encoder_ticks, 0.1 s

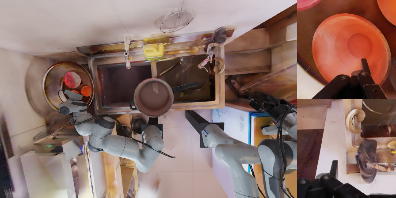R joints -3 -62 -8 -160 -3 127 -8, 351 -324 671, 47 1 -88, 1 100 2, 88. L joints 60 67 7 -72 -18 163 -75, 341 1017 224, 18 36 -92, -46 -79 -40, 29. Camera 436 202 1314, -12 8 -99, -5 -100 -8
2011,1346,1958,222,2010,3491,1957,88,2730,2814,2126,1224,1846,3906,1199,29

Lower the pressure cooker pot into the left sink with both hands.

2011,1346,1958,222,2010,3491,1957,88,2730,2727,2120,1132,1850,3909,1221,29
